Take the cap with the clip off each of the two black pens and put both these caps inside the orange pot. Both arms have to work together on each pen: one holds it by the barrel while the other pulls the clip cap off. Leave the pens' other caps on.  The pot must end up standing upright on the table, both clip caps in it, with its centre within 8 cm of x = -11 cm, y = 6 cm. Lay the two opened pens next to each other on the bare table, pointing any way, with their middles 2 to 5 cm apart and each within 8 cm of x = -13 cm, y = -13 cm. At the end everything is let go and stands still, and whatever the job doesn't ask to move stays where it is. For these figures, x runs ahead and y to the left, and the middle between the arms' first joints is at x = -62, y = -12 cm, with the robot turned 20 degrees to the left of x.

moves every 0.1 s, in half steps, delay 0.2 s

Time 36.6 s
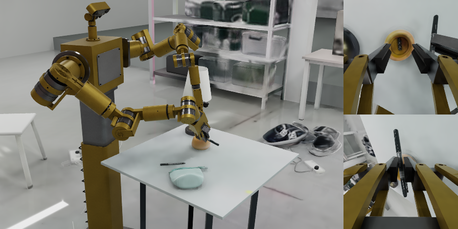C520 R544692697527572564441565452010e452641637 L540689716515599495505494400043e513569781

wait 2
L483476470493508498500e492484501
L445432418483526494500e475458503
L435422411482530492500e471452502
L466460455490514495500e484474502
L493490492
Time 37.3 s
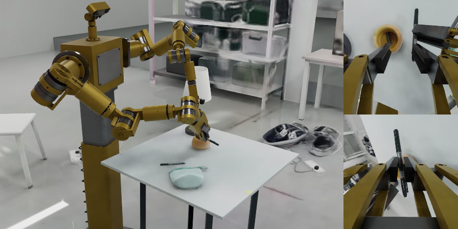C520 R544692697527572564441565452010e452641637 L533681706516598486494487401043e511565781

L501500502
L502500499
hold
hold
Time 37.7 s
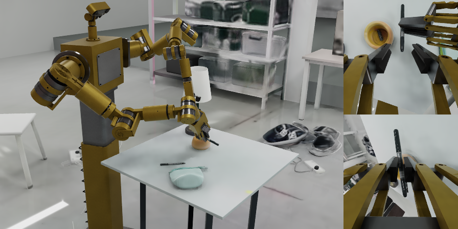C520 R544692697527572564441565452010e452641637 L530678702517597482490484402043e509562781

L501512497500500500484
L504522494500502500484
L504528494500502500490
L504528494
L504528494
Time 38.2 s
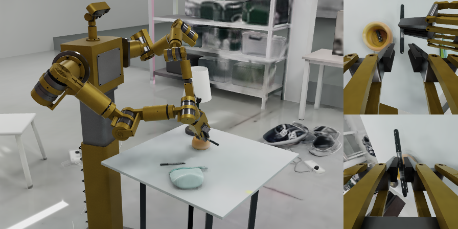C520 R544692697527572564441565452010e452641637 L531681701517597482489483402027e509563781

L504528494
L501522497500502500500
L501516497
L501514497
